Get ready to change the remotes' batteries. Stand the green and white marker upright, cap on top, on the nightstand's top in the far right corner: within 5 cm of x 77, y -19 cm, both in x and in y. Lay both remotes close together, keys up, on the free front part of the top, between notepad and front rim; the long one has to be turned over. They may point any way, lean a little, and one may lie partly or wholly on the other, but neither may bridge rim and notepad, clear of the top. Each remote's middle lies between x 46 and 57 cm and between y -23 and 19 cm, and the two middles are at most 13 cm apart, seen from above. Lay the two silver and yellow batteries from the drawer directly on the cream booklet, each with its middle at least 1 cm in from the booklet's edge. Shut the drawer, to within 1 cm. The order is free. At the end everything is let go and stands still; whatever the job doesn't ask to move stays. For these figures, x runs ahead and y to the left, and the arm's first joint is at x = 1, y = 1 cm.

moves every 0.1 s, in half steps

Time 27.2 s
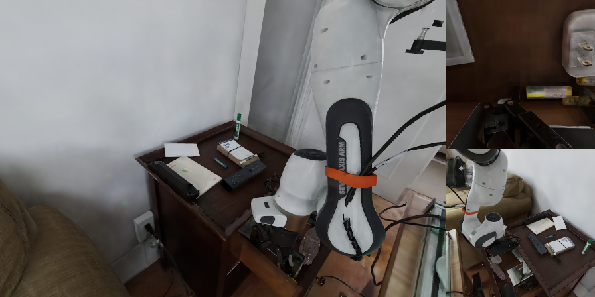C532 R540645330488598486571498429068e563480346

R496508501504506501460
R496506501504506501460
R493510502504506501460
R489510501504506501460
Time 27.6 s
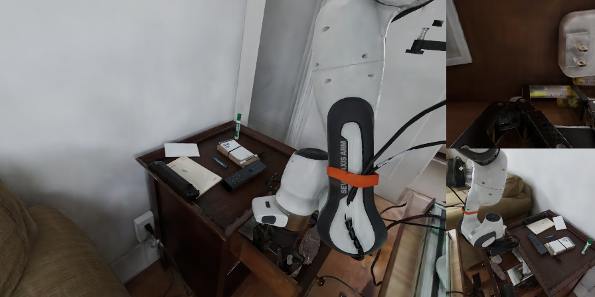C532 R541644330489598486571498429049e563480345

R489510501504506501460
R489510501504506501460
R489510501504506501490
R489510501504506501490
R489510501504506501490
R495498503504506501490
R499486502504506501490
R505464504504506501490
R511442506504506501490
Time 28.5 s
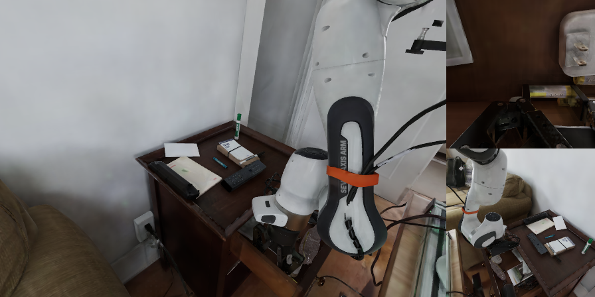C532 R541644330488598486570498429049e563478345

R521416507
R530396505
R532374506
R530358504
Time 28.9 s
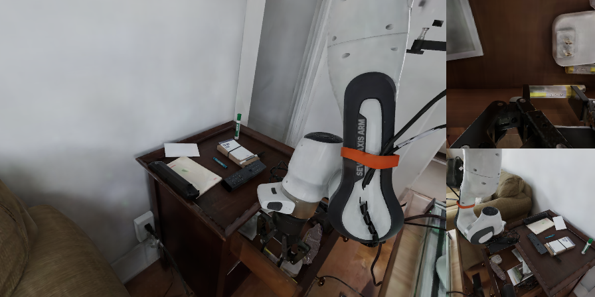C532 R542633331487598488569500428049e569467343

R525342502
R522330503
R515334511
R513342523504502495490
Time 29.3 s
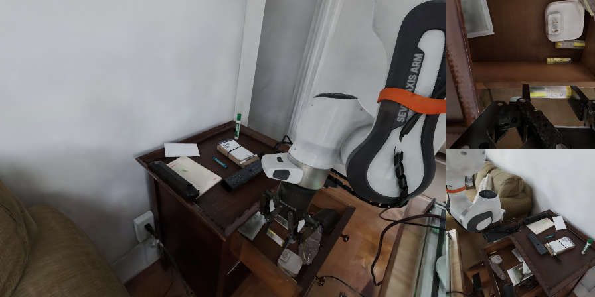C532 R540612331486598485569499428049e586449338

R493376553506502494490
R473410575509502490490
R438450600511500491490
R404478614509500490490
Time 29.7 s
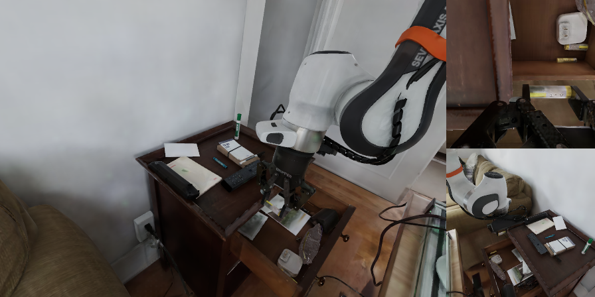C532 R536598343490599490569500428049e599440333

R378496622509500492490
R364508626506500494490
R360520627504500493490
R360528627502502492490
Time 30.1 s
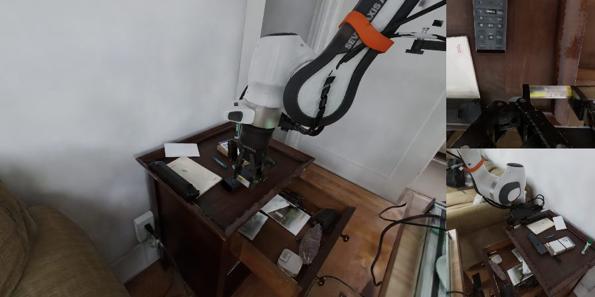C532 R519595362493600495570501429049e594445337

R361534630503502490490
R361538631505502491490
R361540631505502491490
R361542631505500491490
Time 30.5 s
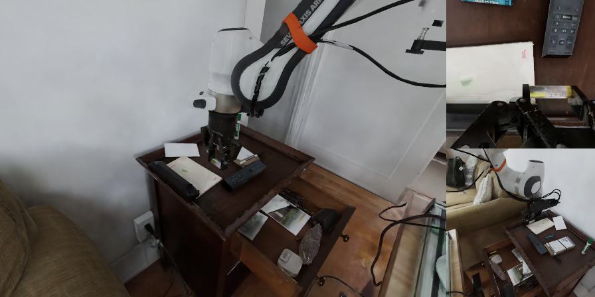C532 R500596380497600498570501429049e585456346

R382556611504500493490
R401570592504500493490
R435592559
R460608533
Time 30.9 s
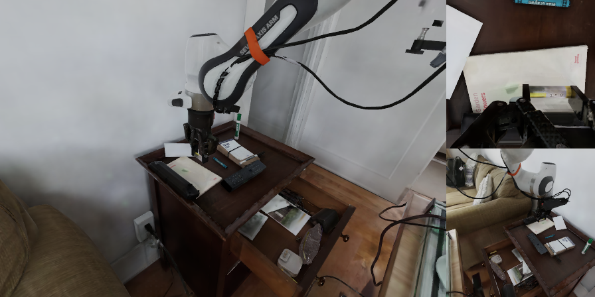C532 R488602393499600499569500428049e576469351

R478600516
R486584510
R487562508
R487546508
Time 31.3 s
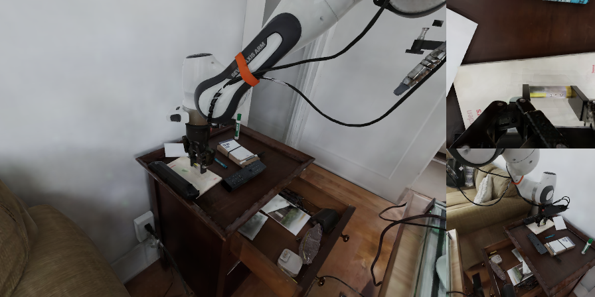C532 R488613393501600498569498428049e573478353

R487532508
R487524506
R488520505
R489518503
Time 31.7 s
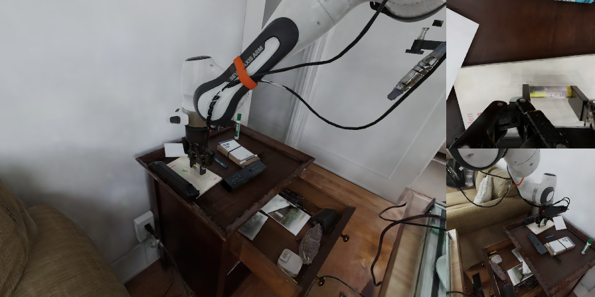C532 R487614394501600498569498428049e572479354

R491518503
R491518501
R493514502
R495508503
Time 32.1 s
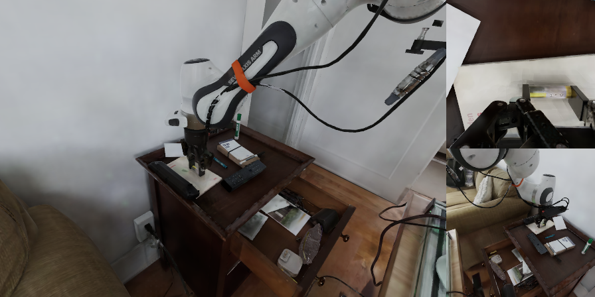C532 R486616394501600499570499429049e571480353

R497506503
R497506503
R497506501
R497506501
R497506501
R497506501
R497506501
R497506501
R497506501
R497506501501500503525
R497506501501500503525
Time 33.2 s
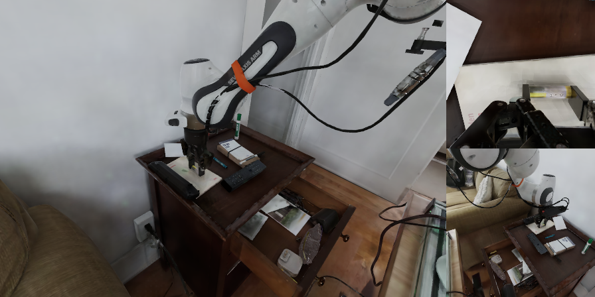C532 R486616394501600500570499429052e571480353

R497506501501500503525
R500504500500500500519
R503462497500502500511
R506420496
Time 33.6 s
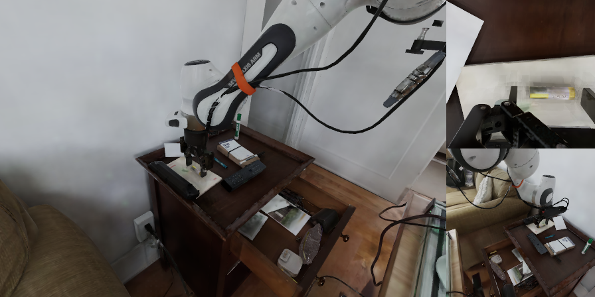C532 R485616395500600500570501429074e571480353

R521400481498520499493
R540390462494534498493
R573410431489558494482
R600432411485576493489
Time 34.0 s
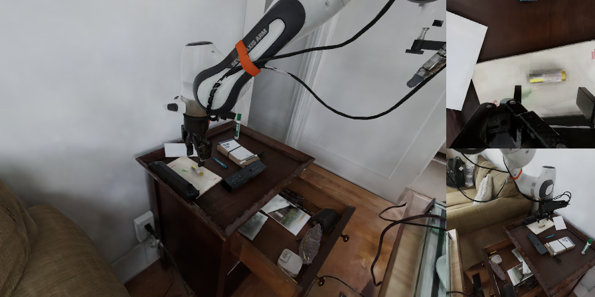C532 R485605394498600502561503421066e573473350

R617450399483588493479
R621460398485592495489
R622462401489594496478
R622462401489596496488
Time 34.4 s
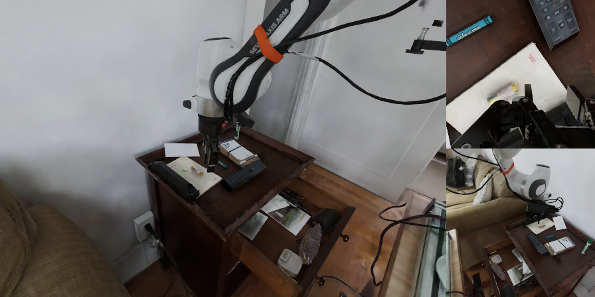C532 R497602382499600495522495403045e578461345

R628466398489592494479
R630468397491586495488
R637480395491576495484
R645488391490570497492
